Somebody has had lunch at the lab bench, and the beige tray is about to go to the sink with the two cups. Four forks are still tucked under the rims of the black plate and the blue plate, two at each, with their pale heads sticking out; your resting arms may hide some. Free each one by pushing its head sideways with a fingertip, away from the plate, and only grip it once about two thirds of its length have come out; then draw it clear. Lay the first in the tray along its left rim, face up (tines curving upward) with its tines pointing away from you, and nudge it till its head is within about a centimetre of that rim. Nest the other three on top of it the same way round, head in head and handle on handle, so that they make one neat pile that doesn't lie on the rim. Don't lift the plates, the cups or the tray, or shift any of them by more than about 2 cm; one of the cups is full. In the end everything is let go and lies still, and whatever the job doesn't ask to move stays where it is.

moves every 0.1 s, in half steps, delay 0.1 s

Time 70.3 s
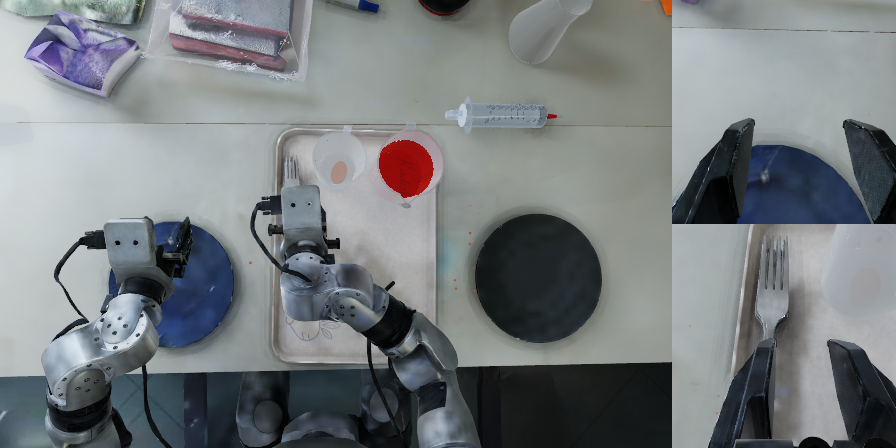C586 R499668267503574568600493503036e536640214 L446656260500565576600498501049e429639192

R542450468524472507506
R536458472520478507500
R544450468520476509500
R556442463523474509500
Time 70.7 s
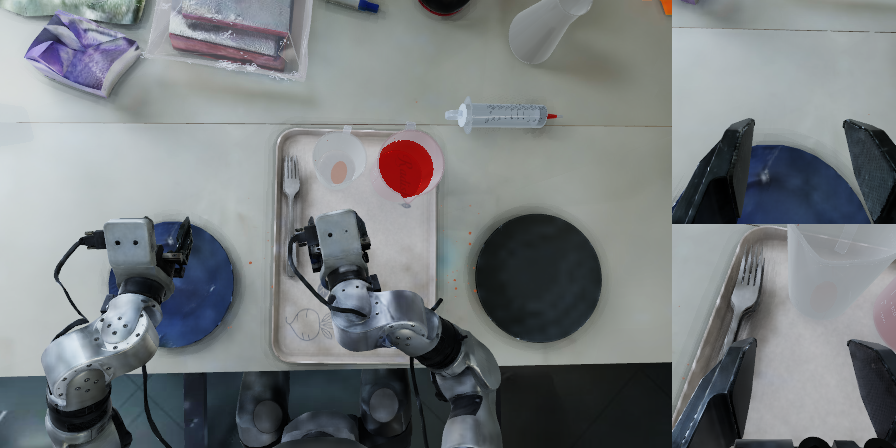C586 R508662263490564576598494517050e550642209 L446656260500565576600498501049e429639192

R542454472518480507500
R511470485510488507500
R496488496502496506500
hold
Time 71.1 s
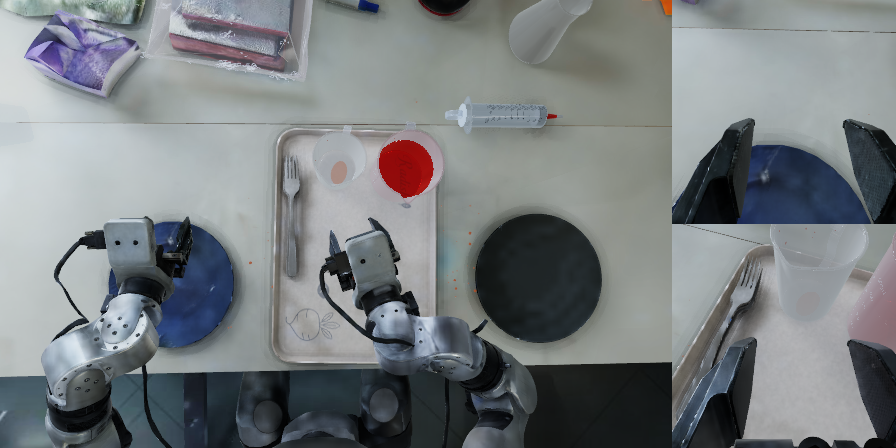C586 R513655260481556581596495526050e560641204 L446656260500565576600498501049e429639192

R504500500
R504502500
R504502498
R504502498
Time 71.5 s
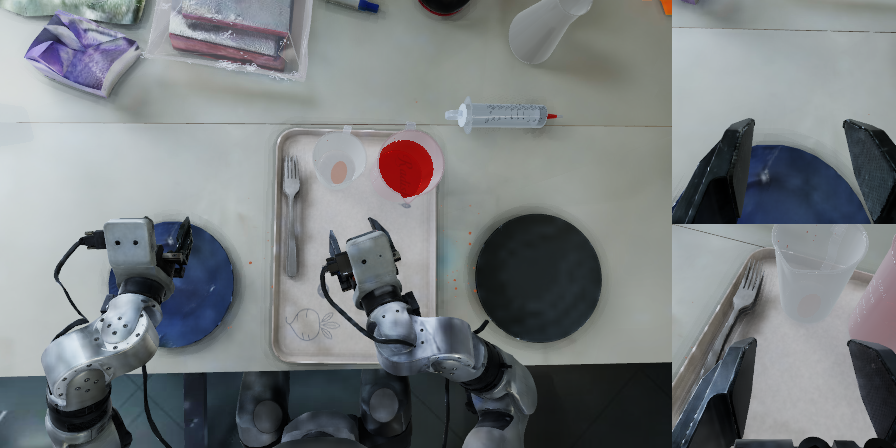C586 R513655260480556580596496527050e560641204 L446656260500565576600498501049e429639192

hold
hold
hold
hold
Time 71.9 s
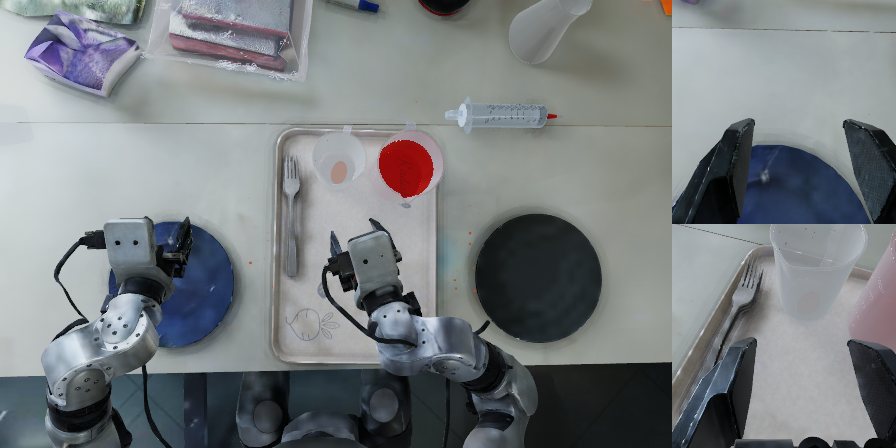C586 R513655260480556580596497526050e560641204 L446656260500565576600498501049e429639192

hold
hold
hold
hold
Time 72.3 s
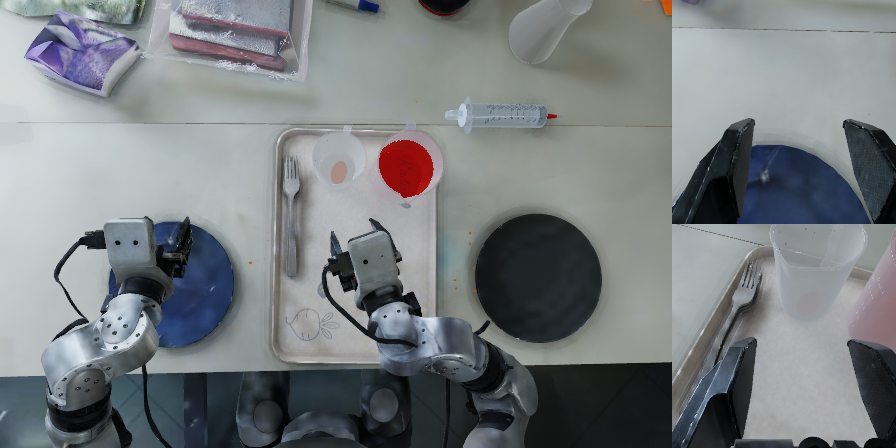C586 R513655259480556580596496526050e560641204 L446656260500565576600498501049e429639192

hold
hold
hold
hold
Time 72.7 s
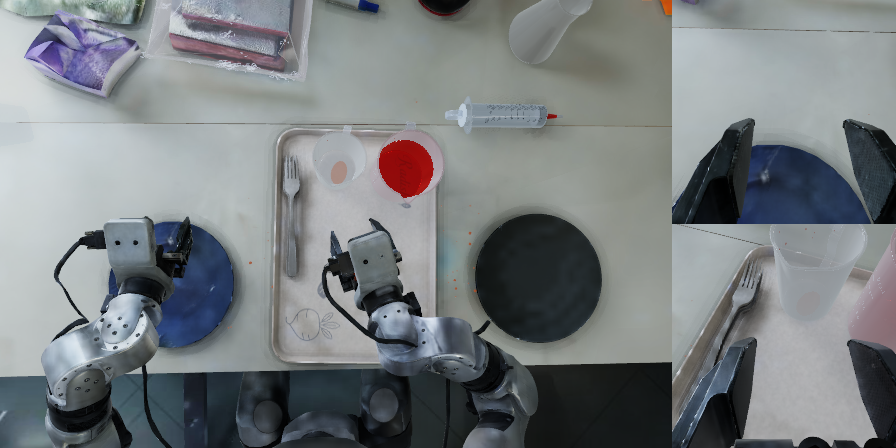C586 R513655259480556580596496526050e560641204 L446656260500565576600498501049e429639192

hold
hold
hold
hold
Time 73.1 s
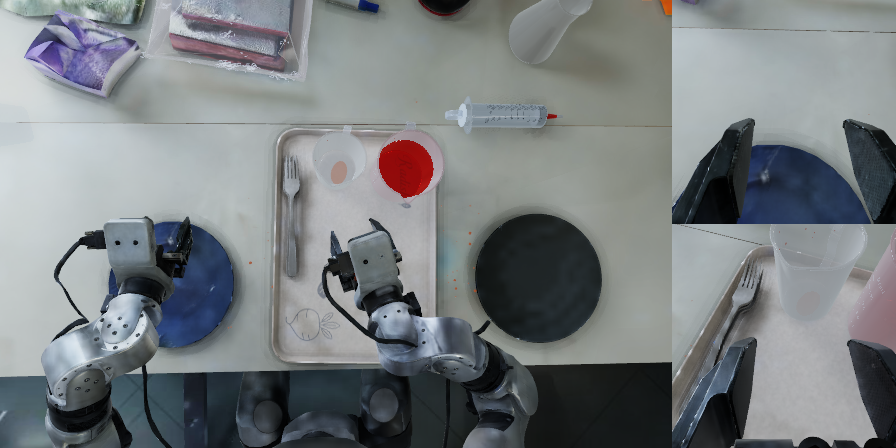C586 R513655259480556580596496526050e560641204 L446656260500565576600498501049e429639192

done
